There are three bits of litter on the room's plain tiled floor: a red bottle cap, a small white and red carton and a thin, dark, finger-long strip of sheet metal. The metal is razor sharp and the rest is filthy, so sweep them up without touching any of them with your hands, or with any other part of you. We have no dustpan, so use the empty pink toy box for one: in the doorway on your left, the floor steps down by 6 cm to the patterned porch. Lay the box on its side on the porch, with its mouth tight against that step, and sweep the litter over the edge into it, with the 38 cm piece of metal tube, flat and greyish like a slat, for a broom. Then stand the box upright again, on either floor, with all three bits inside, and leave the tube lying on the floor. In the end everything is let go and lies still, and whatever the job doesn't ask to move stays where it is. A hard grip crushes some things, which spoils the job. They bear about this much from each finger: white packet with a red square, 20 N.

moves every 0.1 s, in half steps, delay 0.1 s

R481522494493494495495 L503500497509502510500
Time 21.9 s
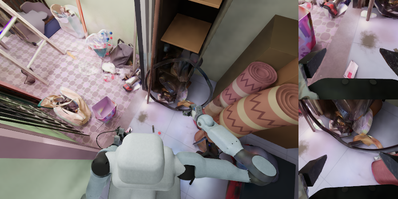C565 R584780353490581558598497520102e632683237 L444821327518560578597501477101e409742186

R462546486485488489495 L506502496517504522500
R459542489488488493500 L512510488512504518500
R464538487492488492494 L511506494507504520493e484500508
R467548480491488490495 L506498500505504528493e479506513
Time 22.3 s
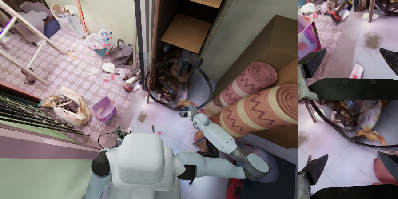C565 R578787351492586551596493528097e633694240 L444821327512554583596517476101e409742185

R465542479492490494500 L512496503504506521494
R468540473492488494494 L507490514499506523494
R469544472492484492495 L495486526497504533495
R475534477493488495500 L501482524500502520500
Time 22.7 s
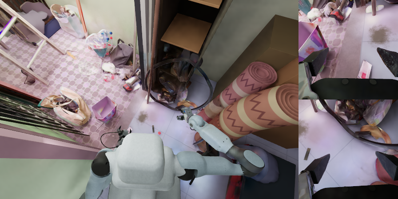C565 R572796346492588546593490536090e632699244 L444821328503556583589536473092e406744188

R476530475493488495494 L495486533495504517495
R474536469494486493495 L480488548488504529500
R471542462492482492492 L474476572490504528493
R478536465492484492494 L474480572489504521495
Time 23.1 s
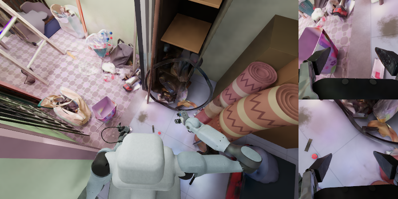C565 R568803340492590542588487545084e632699249 L440820335494561579581549468086e407752195

R485524474495488496500 L476486557489504517500
R486518477495488496494 L470490557489498511495e648566515
R486518477493486495495 L458498558485494509500e637566545
R484520476493486495500 L450496568485496511500
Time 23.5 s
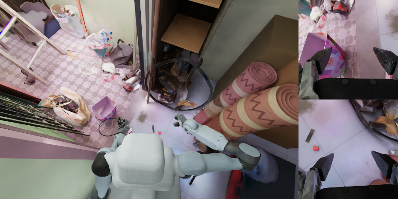C565 R565809335491592537583486553076e632698253 L436818346489568573573555460081e423764203

R489518476494486493494 L452498567484496508495
R489516476493486495495 L452502567484494506500
R490514476493484495500 L455504566485494505500
R495510485495490496500 L470502546490496502500
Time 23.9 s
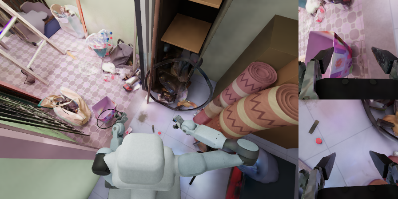C565 R562812330491594532577486562070e632695258 L426819358483575563570554454075e438775221

R495510485495490496495 L467502547488494502500
R493512482494488493495 L461510551482494501500
R492514477492486492500e489472547 L455506566483492499500
R495508485493490495500 L466504544487494501500
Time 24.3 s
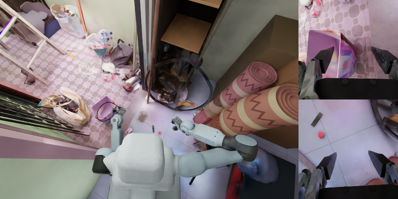C565 R561815326492596528571486569066e631692264 L420820368480582554571550451075e441779239

R496508483493488495495 L467506542486494498492
R494514478492484494495 L460512548482492497492
R494516474492484492500 L448508561482490497494
R495518472490484492494 L450510557479490493494
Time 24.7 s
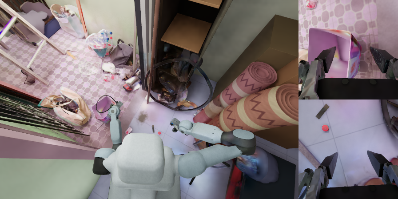C565 R559817322493597522564487576061e628688272 L412822377479588543574543449068e440780258

R492520466489480491495e472472566 L446510555478490491500
R495518472490484493500e472470562 L455508546483492493500
R494524469490482492495 L454504542482492490500e493468595
R491532459489478491500 L452506543480492485500e562444630
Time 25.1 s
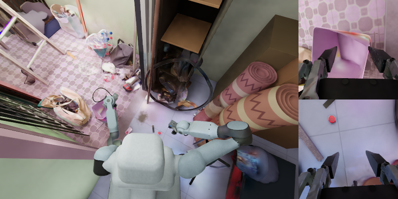C565 R557820316496599515553490584056e623684283 L403824386481594529579532448063e436775280

R492524468492486494500 L466498535489492489500
R492528462492486494500e455486566 L486498529493496482500
R488538451492480492500e438490587 L461496525488498482500
R496528464494484493500 L477490525494496484500
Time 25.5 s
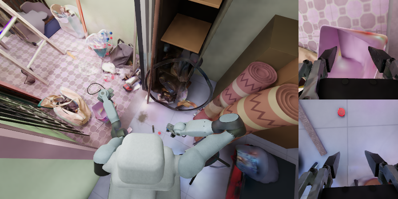C565 R554826309499600509542493590053e616684295 L394823392487597519582521447063e445766299

R495532461493488495500 L484490517498502484500
R488542456493486495500e446520562 L476490511499508482500
R486538455493486497500e437514567 L472484514500504485500
R491540455493488495500 L475484513504506484500
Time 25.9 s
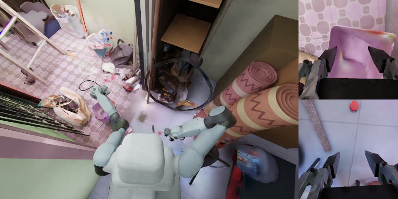C565 R552833301502600504533495594053e607686307 L388820395498598517583512445063e446754313

R490548452495488496500 L475488509507512483500
R485548448494488498500e438544550 L463486506508510486500
R483548452496488498500e431544551 L464492504510512487500
R488552451497488497500 L463502500513516486500
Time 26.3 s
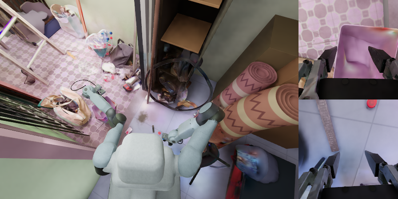C565 R549841292503600502524498597053e596693316 L382818397509597521578507438063e441746320

R488552445496490498500 L460504498514514487500
R490536463498494499500e451540523 L474502500508508490500
R489530474498496499500e448530526 L479514498508508492500
R494530478498494499500 L478522500509510493500
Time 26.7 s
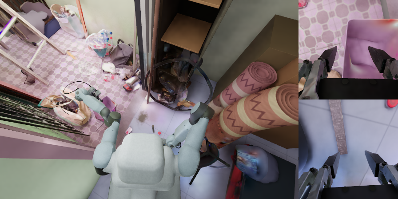C565 R547850284504600500519499598053e587703321 L375818397518594528573506432063e433743322

R496530474 L467526490507506494500
R495524481 L477524493504506495500
R494520484500498500500e470522509 L487520495504504495500e480492502
R494516489e469516511 L489516495503504497500e485490505
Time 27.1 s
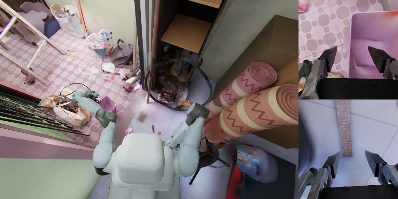C565 R545855280505600499517500599053e582709323 L370822396523592531570507429063e426743321

R498512490 L493508501504502495500
R499510491501498498500 L491506501503502497500
R497510492 L492508499
R497510492 L493508497503502499500
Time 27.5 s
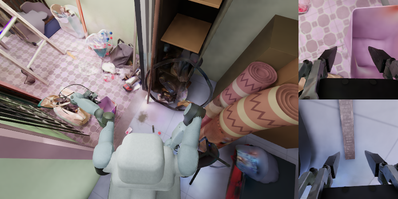C565 R545857278505600500515499599053e578712324 L368824396525591533569508428063e423742321

R499510493 L491510496503504497500
R500508496500498500500 L493508497e489488506
R499504497 L496506498e499488508
L506498507
